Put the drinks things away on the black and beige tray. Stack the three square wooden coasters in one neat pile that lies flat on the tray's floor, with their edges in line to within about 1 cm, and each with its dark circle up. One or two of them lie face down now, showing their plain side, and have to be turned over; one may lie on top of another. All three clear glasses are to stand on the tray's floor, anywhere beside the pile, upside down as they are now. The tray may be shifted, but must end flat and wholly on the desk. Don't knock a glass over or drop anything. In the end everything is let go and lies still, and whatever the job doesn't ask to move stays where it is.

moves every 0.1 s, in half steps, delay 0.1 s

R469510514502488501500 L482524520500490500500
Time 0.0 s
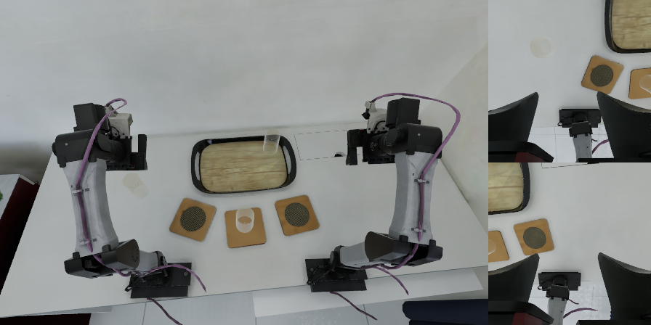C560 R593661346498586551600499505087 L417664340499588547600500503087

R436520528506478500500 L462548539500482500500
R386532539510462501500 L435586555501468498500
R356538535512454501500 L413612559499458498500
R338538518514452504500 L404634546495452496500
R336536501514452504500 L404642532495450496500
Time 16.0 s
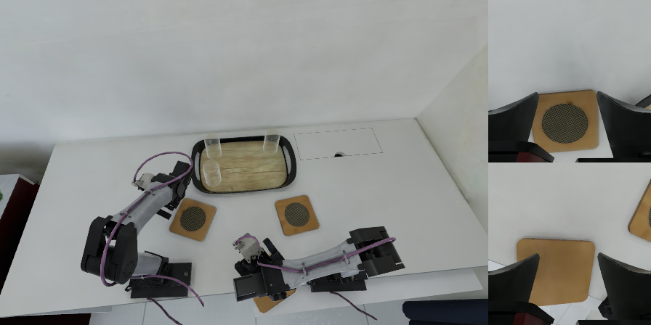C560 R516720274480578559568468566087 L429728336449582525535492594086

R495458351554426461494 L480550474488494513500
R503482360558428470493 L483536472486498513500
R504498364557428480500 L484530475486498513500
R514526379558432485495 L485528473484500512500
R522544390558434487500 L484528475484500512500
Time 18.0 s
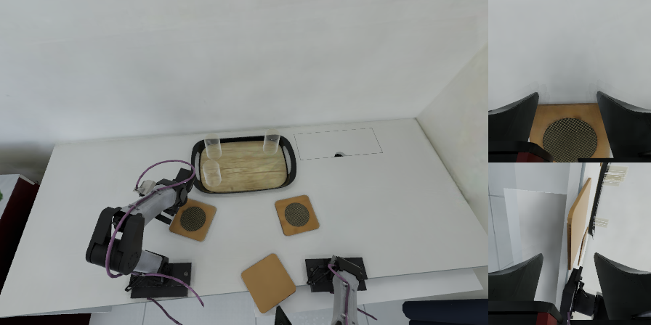C560 R529739241450531581483405526075 L426734333443580520532499595086

R497496497
R499496498
R499496498
R499496498
R499496498
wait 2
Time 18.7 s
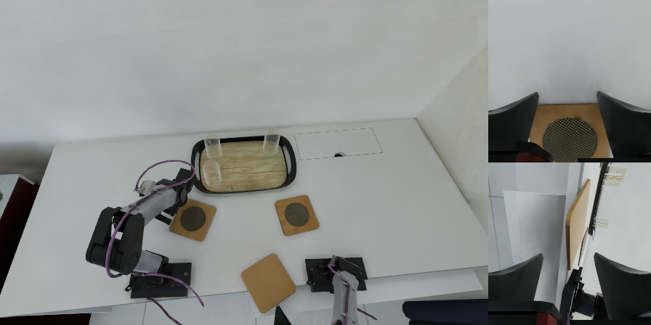C560 R528738241450532580483405527075 L426734333443580520532499595086

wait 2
R490500520
R483500541
R478496552
R476492549505496497500
R482494535507494496495
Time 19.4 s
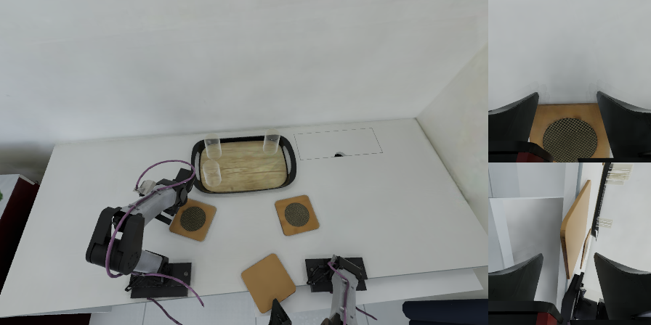C560 R525739248451534580486406531075 L426734333443580520532499595086

R485492525507494496495
R490496514505494497483
R496496507505496497485
R499496504505496497492
hold
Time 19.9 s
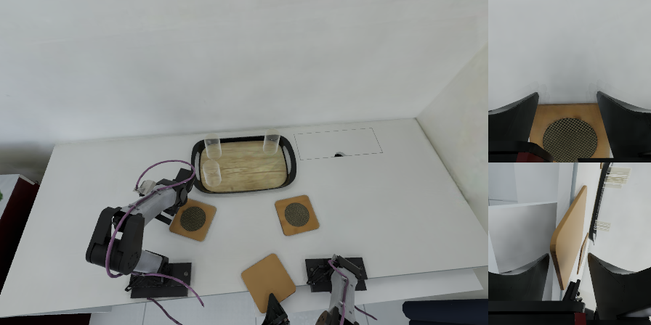C560 R523738251450533580484406529056 L426734333443580520532499595086

hold
hold
R502500501502498499482
R502500501502498501482
R502500501500500500490
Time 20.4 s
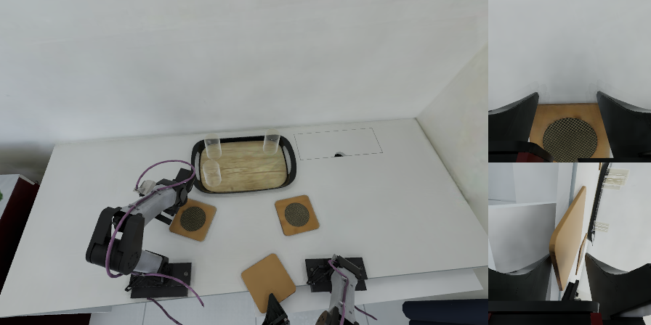C560 R523738251449532580483405528039 L426734333443580520532499595086

hold
hold
hold
R500486500500500500481
R501470498500500500481
R501450498500500500475
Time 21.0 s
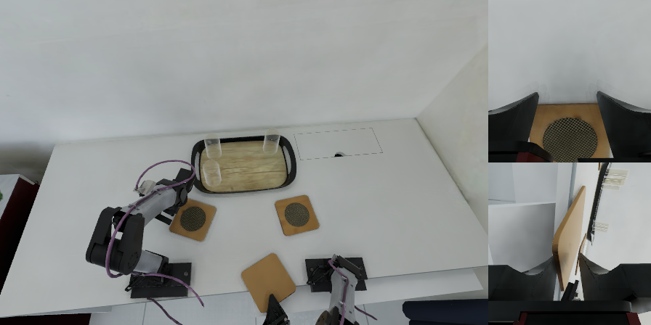C560 R523737251449532580483405527020 L426734333443580520532499595086

R501438498498500499485
R493420494492504506489
R488410491485506510494
R478392504463526523495
R466378520442544536495
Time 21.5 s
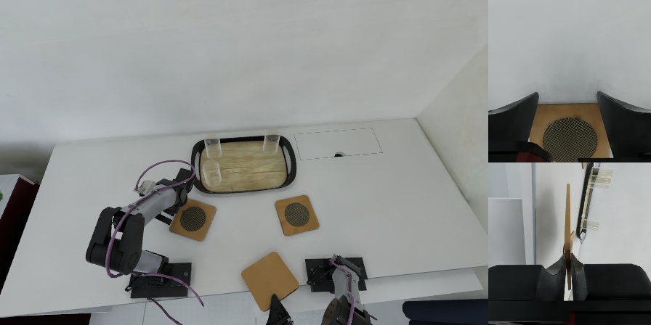C560 R523719251450534580486406531006 L426734333443580520532499595086

R466378549431564548495
R472388565428572551495
R487402577427578555495
R494408581428580557495
R504408586429584564495
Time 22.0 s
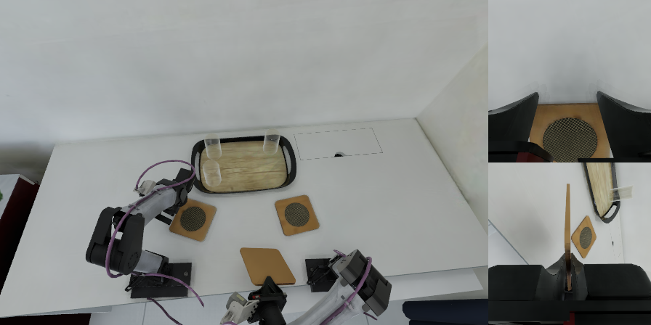C560 R517694268473558577541435564006 L426734333443580520532499595086

R505410586429584570495
R504420586433586577495
R494428583436586582495
R476438587443584588495
R465444592446582591495
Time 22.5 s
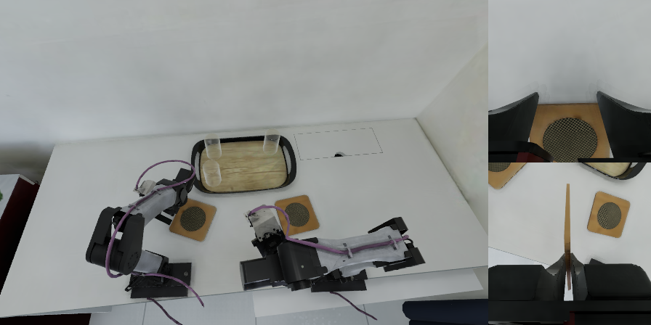C560 R519677292479576562594497535006 L426734333443580520532499595086

R454454610456578594495
R449466625460576593495
R456492639467566582495
R459510644474556574495
R471524645480546567495
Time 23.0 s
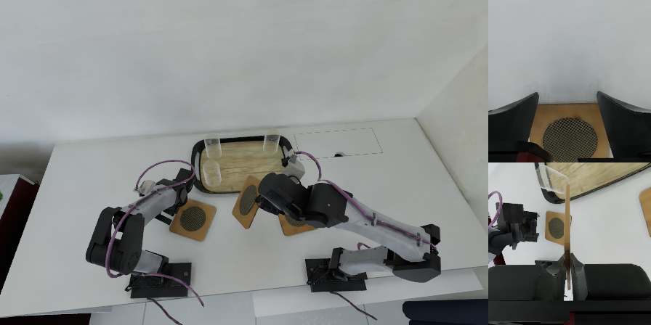C560 R511668325464567565577561480006 L426734333443580520532499595086

R483530647485542562495
R502550644491536558495
R511568642494532554495
R525608623494524544495
R531634606494518538495
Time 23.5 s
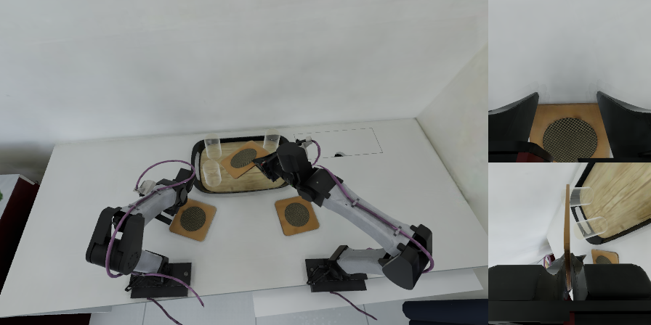C560 R514676359462546580535587466006 L426734333443580520532499595086

R533662561493510527495
R534678528490506520495
R515660506489498511495
R501634504488496505495
R481588524491494504495
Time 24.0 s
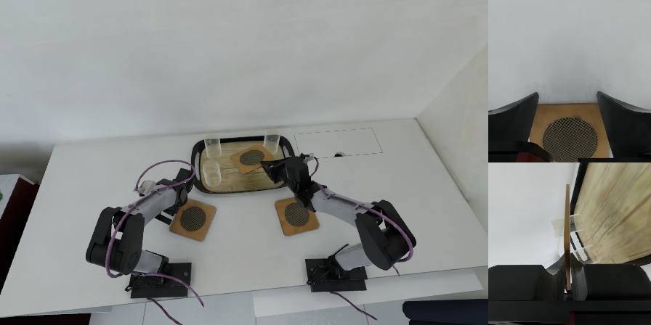C560 R522707368464541584521591464006 L426734333443580520532499595086

R471560540493494504495
R474530534496496505495
R475494531502496509495
R479472525506496510495
R479470523506496510495
